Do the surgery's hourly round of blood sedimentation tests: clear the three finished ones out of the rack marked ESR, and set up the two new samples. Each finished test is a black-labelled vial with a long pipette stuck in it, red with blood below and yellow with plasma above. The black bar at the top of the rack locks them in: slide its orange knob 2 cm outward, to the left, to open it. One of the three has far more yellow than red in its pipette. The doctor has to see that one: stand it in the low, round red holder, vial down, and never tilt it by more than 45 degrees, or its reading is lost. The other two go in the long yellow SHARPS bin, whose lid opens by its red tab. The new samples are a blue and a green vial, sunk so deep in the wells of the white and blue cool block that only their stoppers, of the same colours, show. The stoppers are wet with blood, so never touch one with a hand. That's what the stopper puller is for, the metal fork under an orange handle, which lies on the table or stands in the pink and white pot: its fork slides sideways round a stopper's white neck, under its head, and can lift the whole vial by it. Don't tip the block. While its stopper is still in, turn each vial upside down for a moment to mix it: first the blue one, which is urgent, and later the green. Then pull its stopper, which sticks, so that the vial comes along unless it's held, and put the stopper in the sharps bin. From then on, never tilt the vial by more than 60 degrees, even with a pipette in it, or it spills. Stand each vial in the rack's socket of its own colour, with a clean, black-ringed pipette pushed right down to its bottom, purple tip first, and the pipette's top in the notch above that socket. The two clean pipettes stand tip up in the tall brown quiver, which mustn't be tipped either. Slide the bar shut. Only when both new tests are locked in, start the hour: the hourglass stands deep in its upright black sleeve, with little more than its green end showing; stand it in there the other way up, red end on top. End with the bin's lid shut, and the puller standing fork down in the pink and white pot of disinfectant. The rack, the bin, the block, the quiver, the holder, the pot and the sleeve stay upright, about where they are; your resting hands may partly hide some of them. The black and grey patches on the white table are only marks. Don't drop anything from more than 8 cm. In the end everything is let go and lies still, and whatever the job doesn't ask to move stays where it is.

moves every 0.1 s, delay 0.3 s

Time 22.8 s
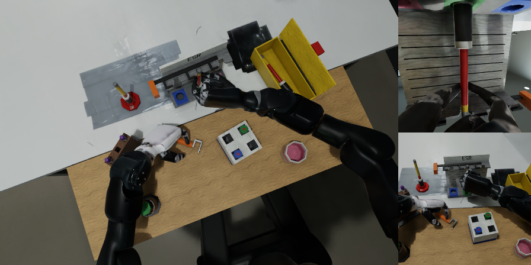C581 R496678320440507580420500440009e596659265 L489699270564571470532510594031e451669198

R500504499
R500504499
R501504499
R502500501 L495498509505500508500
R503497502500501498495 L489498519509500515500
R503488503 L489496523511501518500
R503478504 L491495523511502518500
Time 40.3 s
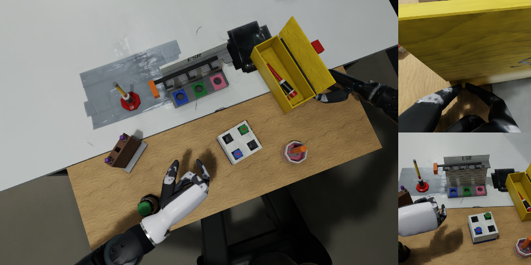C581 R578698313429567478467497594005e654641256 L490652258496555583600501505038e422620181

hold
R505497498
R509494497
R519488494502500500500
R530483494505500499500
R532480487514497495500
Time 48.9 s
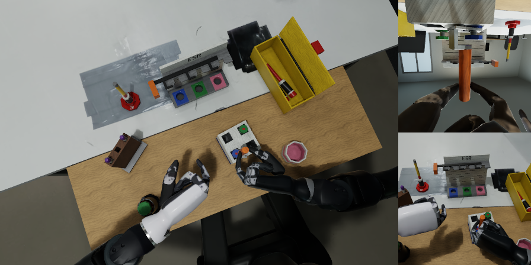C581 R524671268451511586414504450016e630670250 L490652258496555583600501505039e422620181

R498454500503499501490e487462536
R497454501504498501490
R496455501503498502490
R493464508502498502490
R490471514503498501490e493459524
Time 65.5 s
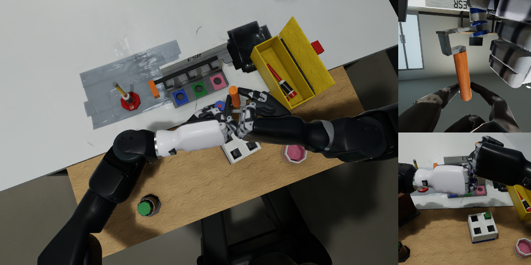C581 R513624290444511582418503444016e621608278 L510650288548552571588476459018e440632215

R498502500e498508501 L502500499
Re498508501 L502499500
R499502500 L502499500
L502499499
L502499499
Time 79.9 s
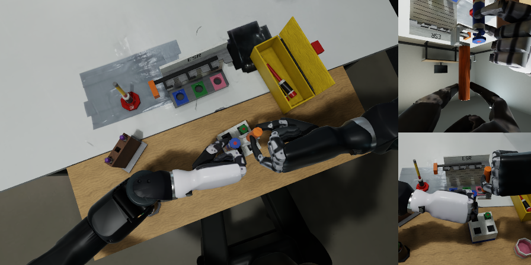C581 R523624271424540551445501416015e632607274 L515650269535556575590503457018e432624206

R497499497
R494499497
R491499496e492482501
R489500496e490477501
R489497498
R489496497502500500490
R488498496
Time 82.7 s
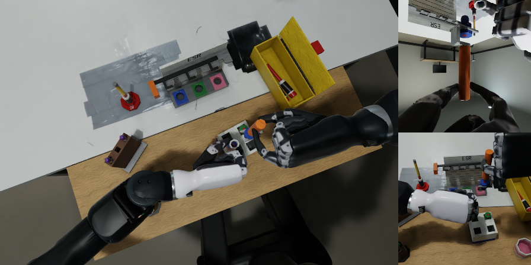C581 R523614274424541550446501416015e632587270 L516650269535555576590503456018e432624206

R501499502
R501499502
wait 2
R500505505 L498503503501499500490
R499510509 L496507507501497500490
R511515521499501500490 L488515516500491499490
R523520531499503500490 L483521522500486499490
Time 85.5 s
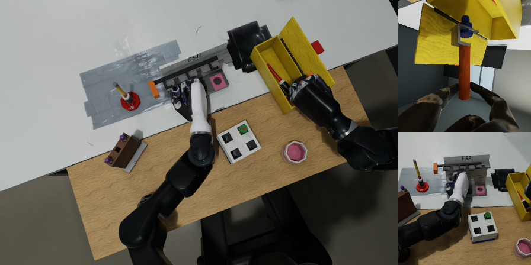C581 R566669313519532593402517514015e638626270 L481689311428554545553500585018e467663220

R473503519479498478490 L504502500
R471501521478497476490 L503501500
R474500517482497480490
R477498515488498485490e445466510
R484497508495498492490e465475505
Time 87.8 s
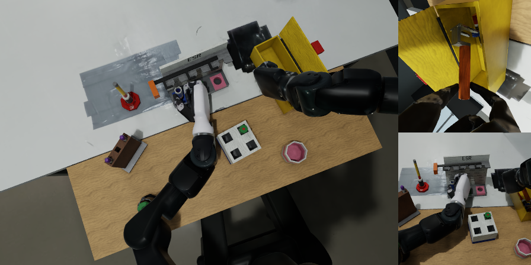C581 R556677319543559568427567488015e607606280 L483692311429555545554500584018e469666219

R501493500e495479497 L499508501e507508496
R500497500e492478497 L499508500e507509495
R498494503 L500507499
R495494502 L500504499
R497497500
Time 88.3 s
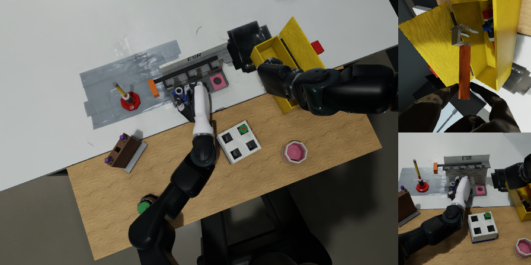C581 R558672319543558569427567489015e606598279 L483695312429554546554499584018e471668218

hold
hold
hold
hold
R498495497500498502490 L500501500500500499521
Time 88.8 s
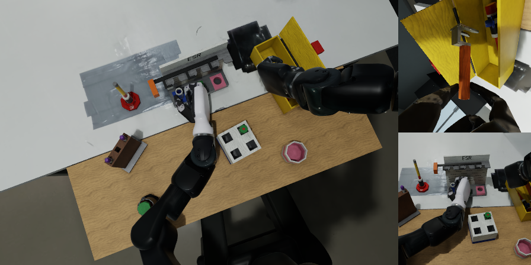C581 R556671320542558570426567489015e605595278 L483696311429554546554499584018e472669218

R497489493500497503490 L500500500500500500521
R491481484500488510490 L505499496499500500515
R484474477501481517490e533477491 L510496494500500500505
R488479473500475522490e547485489 L515489489500502500500
R492485475500471524490 L517485484
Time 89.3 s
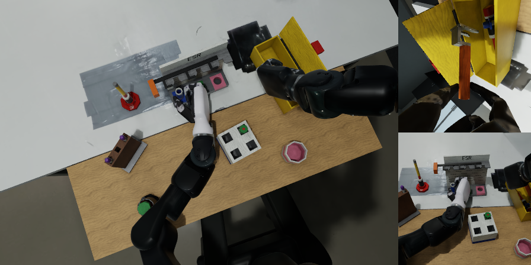C581 R553668316532561572424562482015e610594277 L483696311429555545553500585028e471669217

R498495477499471526490 L518475477501510500500
R501505480497472526490 L514468472501516501500
R501512478496472525490 L511459467501525501500
R499516478497473524490 L512453466502533501500
R496518477497478520490 L508450465503537502514
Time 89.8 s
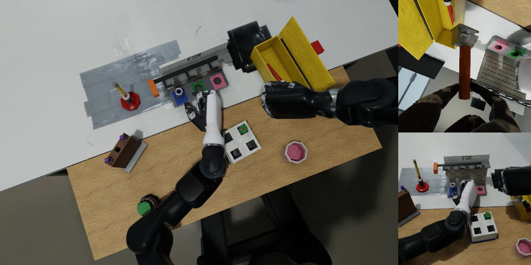C581 R541660301460559570427526437015e628595274 L493687302436555554564500577028e464666213

R491519475496481516490 L504450467503537503514
R491518481497488509490 L503452468504537503508
R493519489498496504490 L503454469504538503500
R497514496 L504459469503536503500
R499512499499500499490e503518498 L504462471503533503500
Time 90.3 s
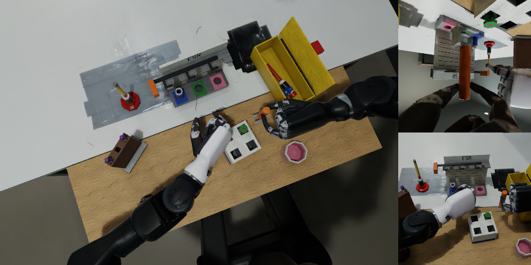C581 R536664289420540544453503412015e635611273 L503667284485554583598498519038e440650203

R501507502e505515497 L506470473502526502500
R502505501 L508477475502520502500e492472499
R503505501 L507486480502513501500e495480500
R502504501 L504491487502507501500
R501503501 L502495494
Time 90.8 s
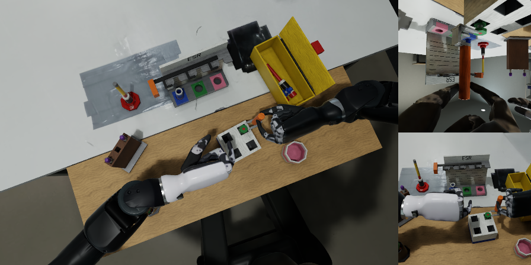C581 R535667288419540543454501411015e635617273 L509652268532552579593499463038e429633198

R501503502 L501497498
R502503502 L500498499
R501502501 L500498499
L500498499
hold
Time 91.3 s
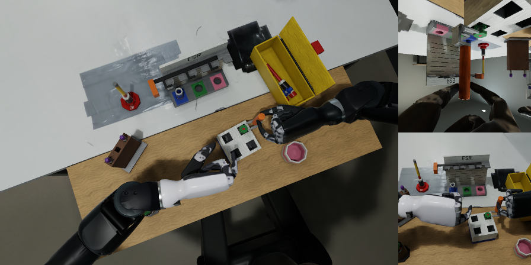C581 R535668288419540543453502412015e635618273 L510650266536552578591501458038e428629198

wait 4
R499502499
R499503499
R497505496501499500490
R495506493
R490503492
R486499492
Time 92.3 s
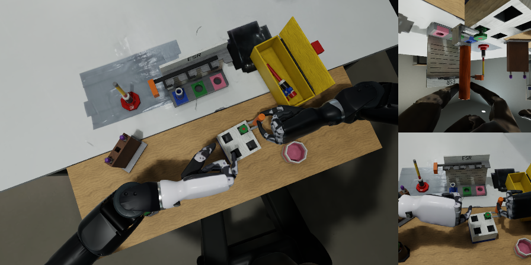C581 R535669287419540543454503411015e635619273 L510650265536552578591501458038e428629198

R485497492e493509502
R485498492e493510502
R487498493
R490501492
R493500495
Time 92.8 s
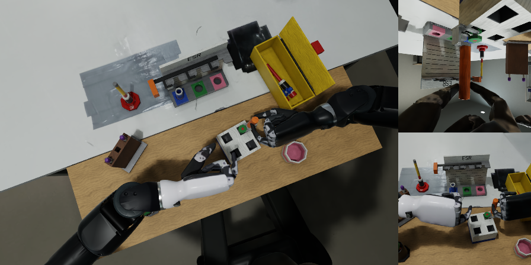C581 R530669286420540544453504412015e632621274 L510650265536552578591501458038e428629198

R496500497
R498499499
hold
hold
R499496500
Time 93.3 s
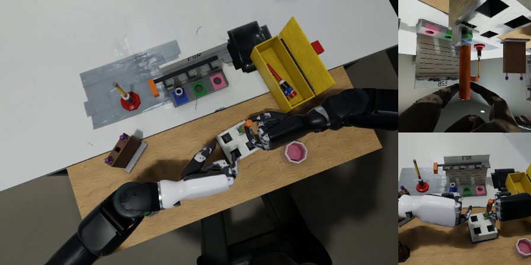C581 R528670284419540543454503411015e631622274 L510650265536552578591501458038e428629198

R500492501
R501482501
R500472501
R500463501
R500459501
R500457502
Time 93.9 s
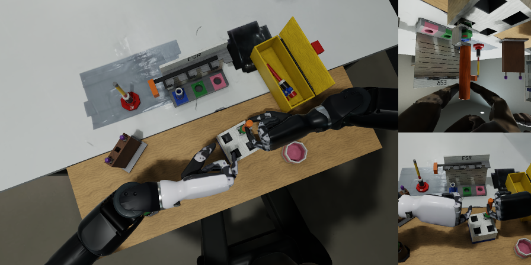C581 R528666283419541542454502411015e631619274 L510650265536552578591501458038e428629198

R500457502
R497464500
R495470498
R489472491501502501490
R483471487500503501490
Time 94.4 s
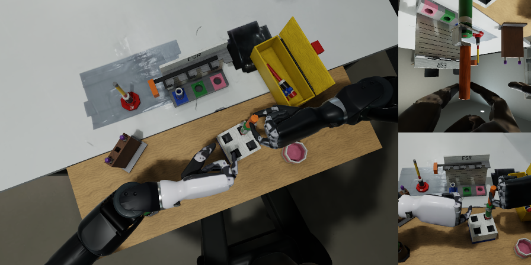C581 R527649283419541543454502411015e632609274 L510650265536552578591501458039e428629198

R480468481501503501490
R479467480502503501490
R479466479501502501490
R479466480501503501490
R482471483
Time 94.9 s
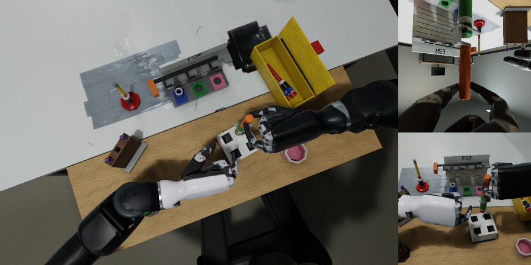C581 R521637279423541549447502415015e629602275 L510650265536552578591501458039e428629198

R484475484502500501490
R489483490e489483499
R493488491
R496493496
R498496499
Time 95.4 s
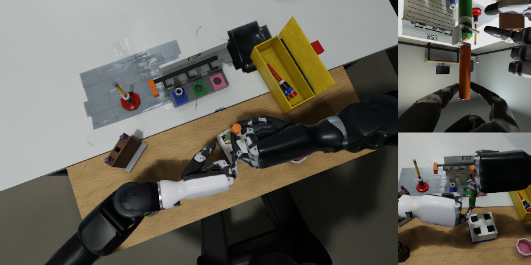C581 R513625272425540553443502418015e624595275 L510650265536552578591501458039e428629198

R499498500
hold
hold
hold
hold
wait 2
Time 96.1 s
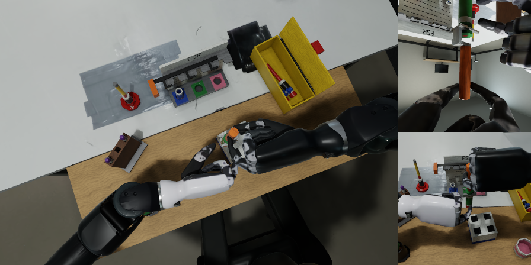C581 R513624271425540552444503417015e622592275 L510650265536552578591501458039e429629199

hold
L501501504
L503502508
L506503514
L508504518
L506503513
L504501506
L502501502500500501460
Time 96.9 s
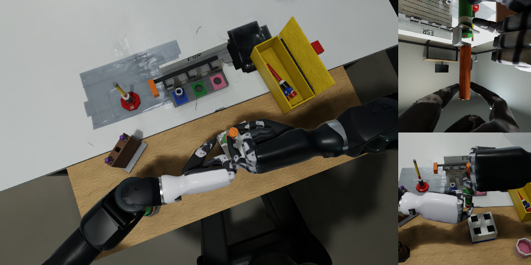C581 R512624271425540553444503417015e622592275 L511650270536551578591500458039e430629201

L502501501500500501460e500496503
L502501500500500500485
L501501500500500500485
L500501500500500500485
hold
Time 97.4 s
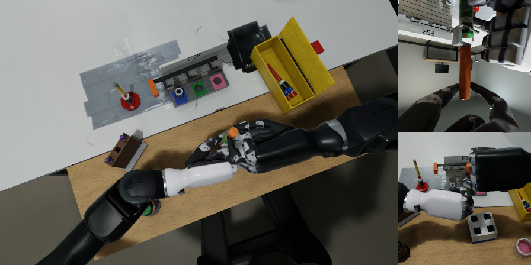C581 R513624271425540553444503417015e622592275 L512651271536551578591501458018e431629204

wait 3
R500502500
R500504500
R504505501
R508504502
R515504504
R522503506
R522504507 L494499498498500496490
R519503507 L488498496497500493490
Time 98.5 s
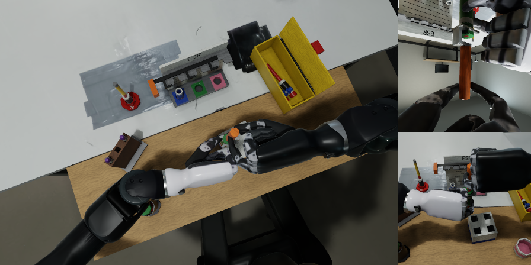C581 R514624272424539552444502417015e624592275 L512651271536552578591501458018e431629203

R512504505 L477494489489500479490
R506504502 L468488484481501465490
R503504500 L470485486475500458490
R503504500 L479482488471501455490
R503504501 L486479486471503453490
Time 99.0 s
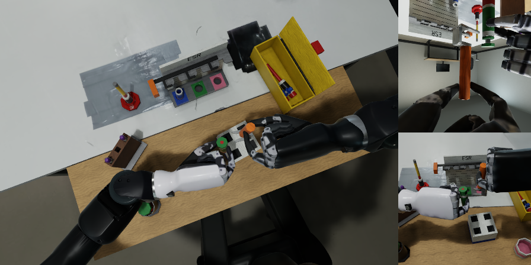C581 R520624274425539553443502418015e630592273 L507646266555549568584467456018e430633198

R503504501e500495499 L488478485471503453490
R502503500e500495499 L491481485470504454490
L492483486469505455490e509537473
R499496500 L495492494465506457490e512537477
R499498500 L496500501463508457490
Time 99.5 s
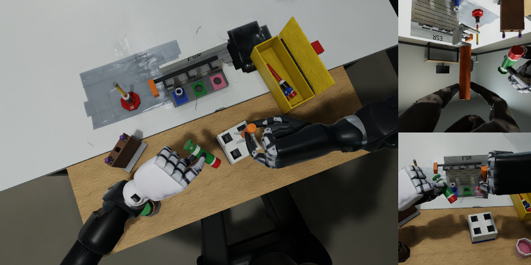C581 R521627274426541552443503418015e630592273 L498632260587516547522403493018e430645188

L499503504462510459490
L500500504463510460490
L501496504465510460490
L500493504466509460490e504506502
L500492502473507469490e502502503
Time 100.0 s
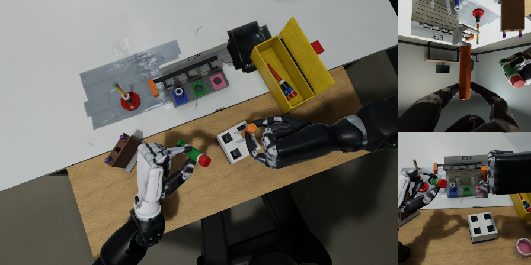C581 R521625274425540553443503418015e630592272 L495629262588474539454434559018e433655181

L499491500481506477490
L499493501491503488490
L499493500
L499496500
L500498500
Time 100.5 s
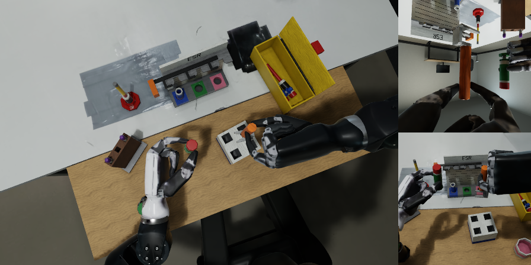C581 R521626274425540553443503418015e630591272 L494628265574451547444495583018e433656182

L503500497511498512490e499500498
L505502494523495524490e501504495
L505508493529494533490
L504511493533492538490
L502510493535490539490
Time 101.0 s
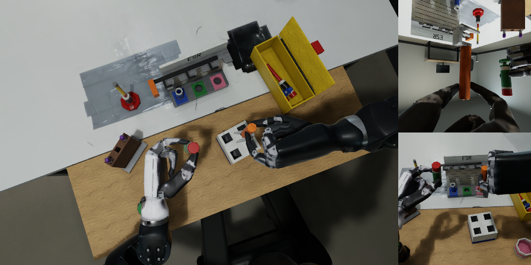C581 R521626274425540553443503418015e630591272 L495625263580456541444468577018e433656182

L500508494536490539490
L499505495536490539490
L499502496537490540490e497493503
L502511504533494542490e496489511
L504522513529496544490
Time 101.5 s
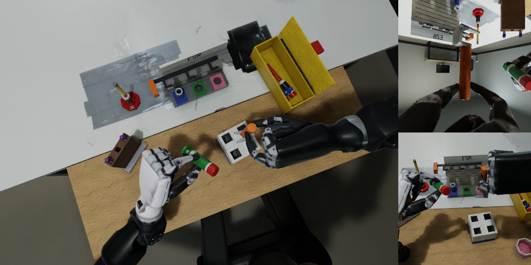C581 R521626274425540553443503418015e630591272 L499630257592496538486404523018e433655182

L506526518528496547490
L507524518529496547490
L508521517529497546490
L510520516529498546490
L518513516524498539490e497468524
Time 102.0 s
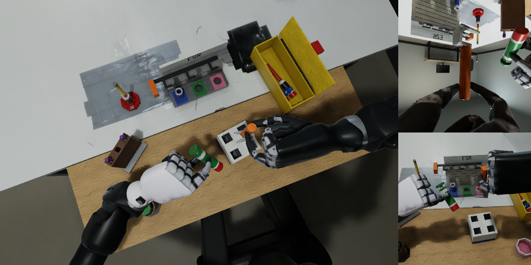C581 R521626274425540553443503418015e630591272 L502644262572541556564429470018e431648189

L527505515518499532490e502469529
L525500511512501522490
L521495508507502513490
L512498504503501506490
L506498501e501492506
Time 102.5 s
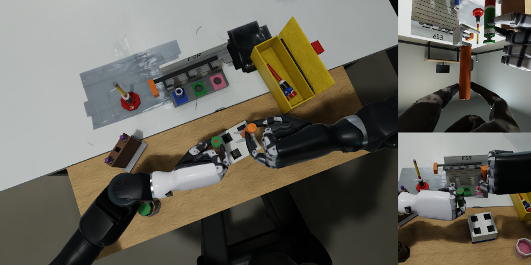C581 R521626274425540553443503418015e630591272 L509652270538552577591495459018e431637199

Le499494502
hold
hold
hold
hold
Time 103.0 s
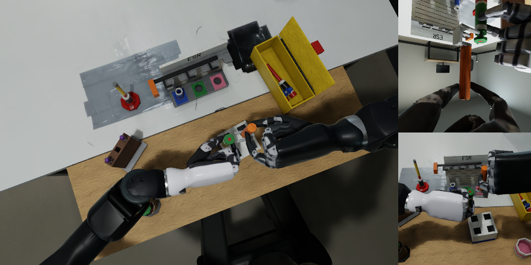C581 R521626274425540553443503418015e630591273 L513652271536552577590501457018e432634203

R499500500
R497501499
R494500498
R490500496
R488499497
R487499499
R487499498
R487499498
R489499497
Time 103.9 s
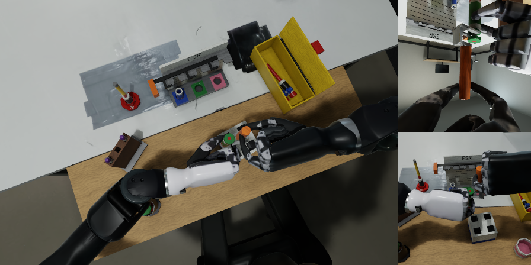C581 R517625272424540552444503417015e627591274 L513651271536552578590501457018e432633203

R491500498
R494500499
R497500499
hold
hold
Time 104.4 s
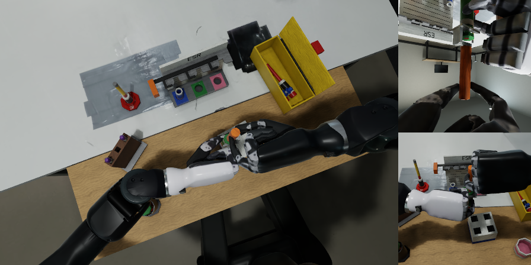C581 R513626271425540552444503417015e623591275 L512651271536552578590501457018e432633203

hold
R499497500
R500495500
R500489500
R501484500
R502477500
R503472502
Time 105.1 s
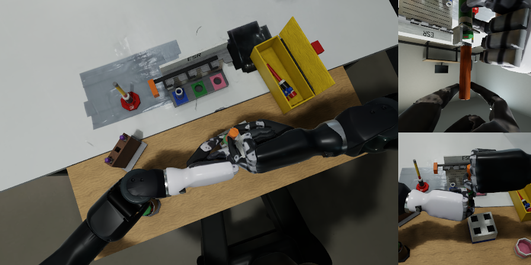C581 R513625272425541552444502417015e622590274 L512651271536552578590501457018e432633203

R512476509 L499502500
R522486518
R523494519
R519496517501503500490
R511500510e509493494
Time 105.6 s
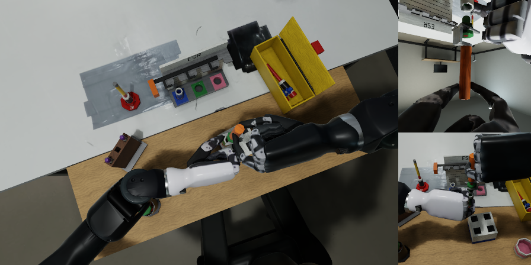C581 R516616273424541551445502416015e625586272 L513650271536551578590501457018e432633203

R505501505e504494496
R502499502
R501497501
R501499502
R501499501
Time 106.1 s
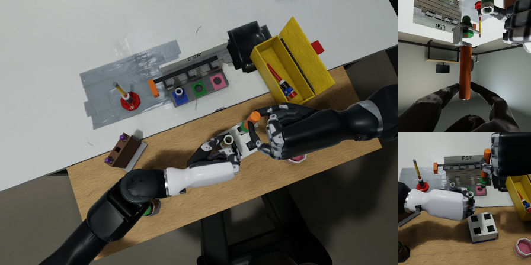C581 R521616277425541552444503417015e630584270 L513650271536551578590501457018e432633203

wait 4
R504497505 L499503505500499500490
R507493509 L497506509501497500490
R518489520 L494515519501492500490
R528486526 L493522527500489499490e508511508
R537493536501506500490e525491484 L492527533499483498490e511516509
R541501540502511500490e527493483 L491527537500477499490
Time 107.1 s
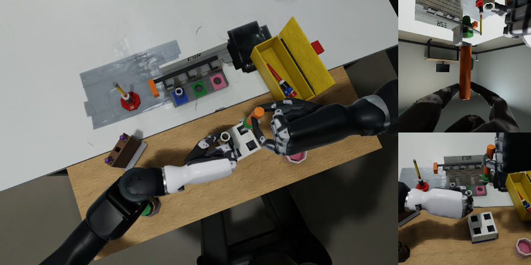C581 R524613279424541551445502417015e634583268 L510653275531551581593503463018e433635204

R538512535504519499490 L493528535500474498490
R532517527505524500490 L494529534500474497490
R528527518504525499490 L496530533500474497490
R525533515503525498490 L496529534500473497490
R521536513502524499490 L497529535500475497490
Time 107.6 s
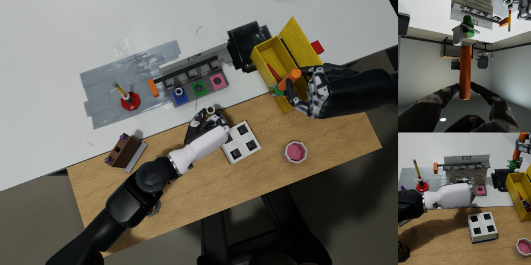C581 R540613297438536570426506433015e643582263 L503667294495550586600502505018e440645208

R518537511502523499490 L497529536500477497490
R517543511501522499490 L498526534500483497490
R514548509501521499490 L501523531500489498490
R514554511500520498490e483547522 L502519520500494499490
R513558512499518498490e484556521 L504516510
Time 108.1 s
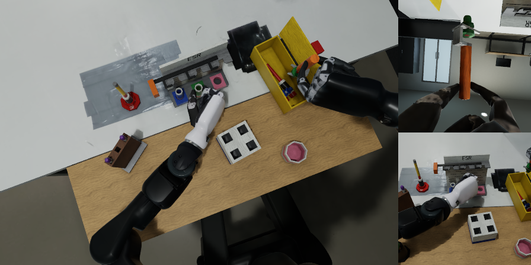C581 R552625308478527594404510474015e645590264 L497681312460551576588499547018e455658215

R513563511498515499490 L504510503
R513567509496512498490 L503507500
R508562508497508494490 L503503500
R504558506499505491490e491549503 L504500501
R495550501500502487490e488547503 L504499501
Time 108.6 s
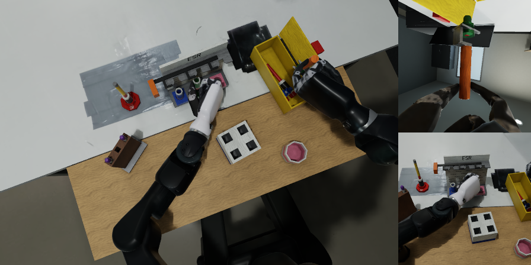C581 R560646315507522597401510505015e638608271 L496688317455551573585499553018e463661219

R493551496499502485490 L504498500
R486543496495499482490 L504498500
R481536499491497479490 L503498501
R479520507486497478490e466486512 L503499501
R475508513481497477490e460471513 L502499500
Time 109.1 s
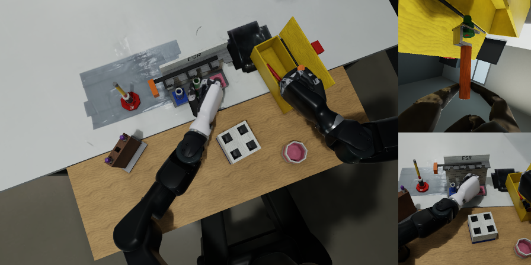C581 R561669317518521596406533511015e630621274 L496688317455551573585499553018e464662219

R473498518481497478490
R471494521482497478490
R474493518486497482490e441461505
R478493515491498486490e442459499
R486492509497498492490
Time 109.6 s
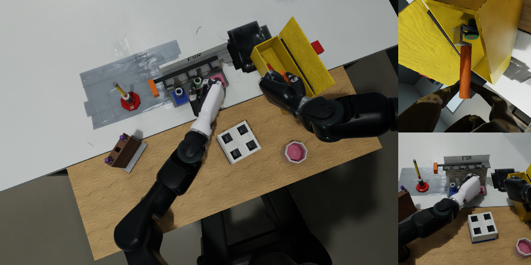C581 R555680321529546584428569487015e614613279 L497688317456551574585498552018e464662219

R489489506502498497490
R495496500
hold
R500502498
R500502498
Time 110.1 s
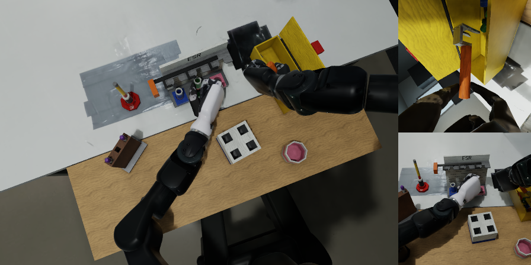C581 R550677325533549581436575481015e598602280 L497688317456551574585498552018e464662219

hold
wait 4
R504492495502500502490 L501503500498500499490
R508483490504500503490 L501506500497500499490
R512470482506500507490e523470495 L502507499
R513460477508500510490e529463492 L502508499
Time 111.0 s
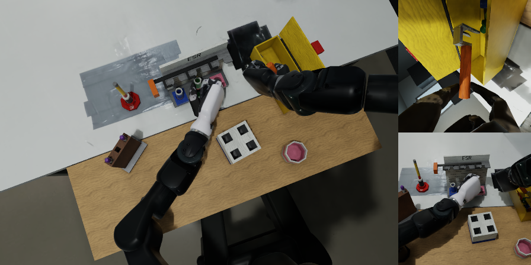C581 R550677324533549581437575480015e600600279 L497688317456551574585498552018e464662219

R505462468503495514490 L502509500
R495470461496492519490 L501511500
R498484456489487528490 L502510500
R503493455486483535490 L502510500
R522505455489483537490 L501511500
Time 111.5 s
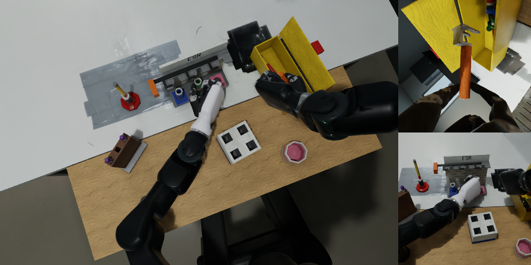C581 R551665309519552584425562478015e615594276 L497691317456553573585499552018e465663219

R534514456493484537490 L500510500
R547525451498483528490 L500506500
R554532450505483519490 L500503500
R550533456503490509490 Le503506497
R545533464498498501490e539524465 Le503506496
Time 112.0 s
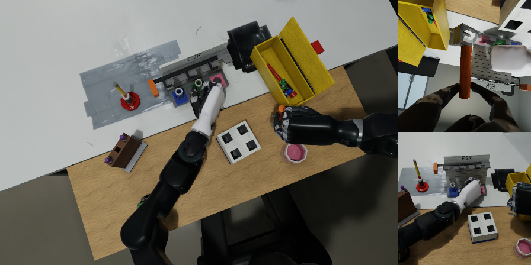C581 R550661286449547572421509439015e645604266 L497695317457553573585499552018e467664219

R530523476e528520473
R521519483497502499490
R512513490498502499490
R505504496
R501499499
